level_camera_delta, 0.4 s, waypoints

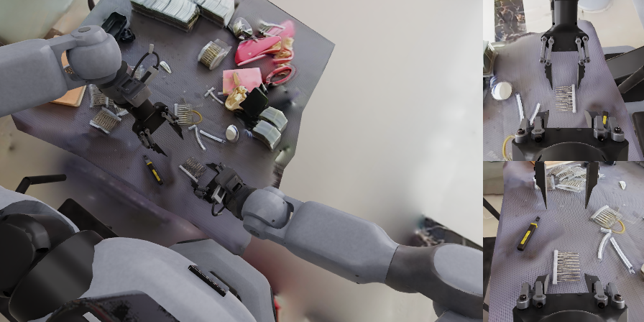R -108 956 241, -53 71 47, 66 0 75, 57. L -168 874 292, 35 88 -32, -66 0 -75, 57. Camera 970, 0 96 28, 100 0 0

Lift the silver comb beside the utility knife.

R499504501500500501471 L500500500500500500501
